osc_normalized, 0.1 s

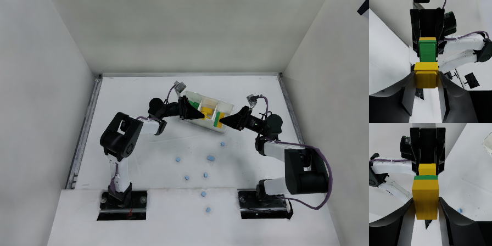R 280 -127 232, 43 90 11, 50 -14 -86, 31. L 305 -38 231, 1 -98 18, -50 15 86, 31. Camera -179 38 963, 52 0 -86, -1 -100 0

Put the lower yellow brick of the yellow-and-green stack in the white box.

[0.006, -0.016, 0.012, 0.022, 0.019, -0.031, 1.00, 0.113, -0.030, -0.102, 0.120, -0.110, 0.078, 1.00]
